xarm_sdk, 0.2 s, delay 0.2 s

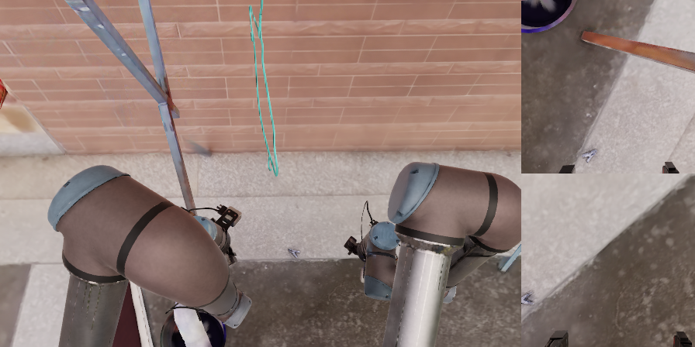R 462 -258 356, 8 -1 -100, -64 -76 -4, 75. L 461 177 502, 23 -14 -96, 88 46 14, 64. Camera 82 73 1631, 49 0 -87, 1 -100 0
right.set_servo_cartesian([461.7, -258.2, 356.3, -177.8, -3.9, -40.3])
right.set_gripper_position(725)
left.set_servo_cartesian([461.2, 176.9, 502.2, 171.8, 13.3, 115.9])
left.set_gripper_position(624)

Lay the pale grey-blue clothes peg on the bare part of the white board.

right.set_servo_cartesian([479.9, -334.3, 361.3, -180.4, 0.3, -47.7])
left.set_servo_cartesian([497.6, 88.2, 359.1, 173.4, 7.5, 96.1])
left.set_gripper_position(530)
